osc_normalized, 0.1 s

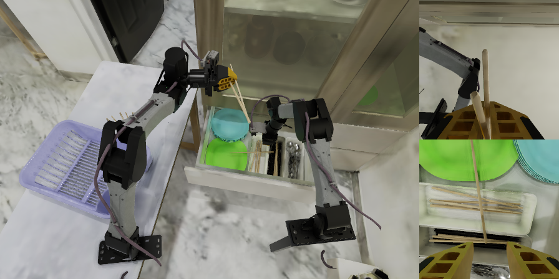R 460 -252 -202, 2 19 -98, 98 -17 -1, 32. L 430 -64 280, -9 -100 -1, 3 -1 100, 3. Camera -87 43 860, 47 -2 -88, -9 -100 -2

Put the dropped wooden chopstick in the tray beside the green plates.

[0.000, 0.000, -0.019, -0.007, -0.007, 0.025, 0.35, 0.000, 0.000, 0.000, 0.000, 0.000, 0.000, 1.00]
